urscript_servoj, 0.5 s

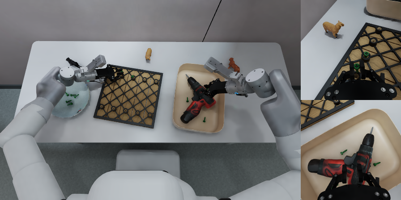R joints 48 68 -39 -105 27 61 61, 439 -267 172, 29 41 -87, 81 -58 0, 21. L joints -68 42 94 -53 -67 -11 -51, 571 137 79, 32 -87 -39, -94 -34 -1, 11. Camera 138 -9 909, 32 -1 -95, 0 -100 1
servoj([0.8321, 1.1883, -0.6760, -1.8282, 0.4747, 1.0582, 1.0709]) # right
rq_move(180) # right
servoj([-1.1840, 0.7334, 1.6336, -0.9185, -1.1722, -0.1987, -0.8874]) # left
rq_move(215) # left

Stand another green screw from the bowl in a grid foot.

rq_move(183) # right
servoj([-1.1606, 0.6981, 1.6330, -0.8509, -1.1748, -0.2297, -0.9076]) # left
rq_move(226) # left
